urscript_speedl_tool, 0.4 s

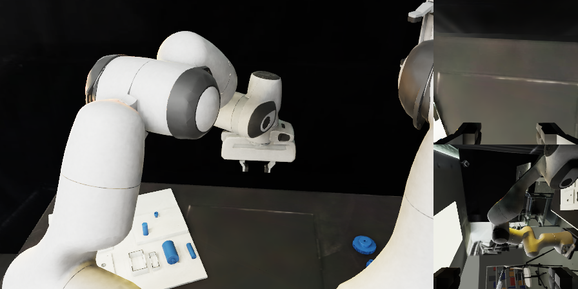R 370 265 775, -92 11 -37, 10 99 4, 78. L 112 694 954, -3 100 1, 100 3 -3, 48. Camera 880, 0 54 84, 100 0 0

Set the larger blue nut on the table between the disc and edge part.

speedl(in_tool([0.000, 0.000, 0.000, 0.00, 0.00, 0.00]), a=5) # right
rq_move(0) # right
speedl(in_tool([-0.079, -0.181, -0.055, -0.01, 0.00, 0.00]), a=5) # left
rq_move(98) # left
